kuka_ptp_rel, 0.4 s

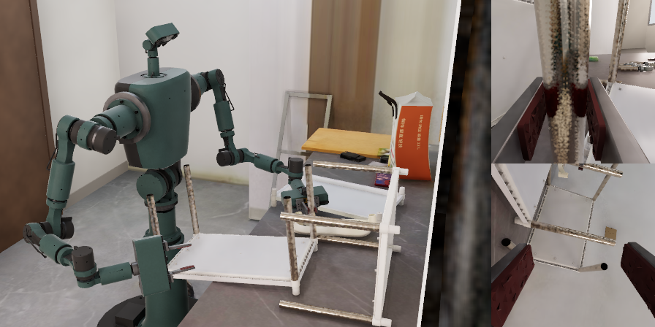R joints 78 -80 116 96 107 -66 -19, 317 -429 146, 74 67 4, -24 20 95, 56. L joints -108 -104 113 -68 -88 37 99, 570 -17 151, 45 -89 4, -89 -45 -11, 21. Camera 942 -1676 929, -32 88 -34, 94 34 0

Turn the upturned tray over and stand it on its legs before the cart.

R: PTP_REL {A1 28.60, A2 3.35, A3 -4.48, A4 -24.88, A5 -5.33, A6 -12.81, A7 -36.30}
R: GRIP(55.4)
L: GRIP(0.0)
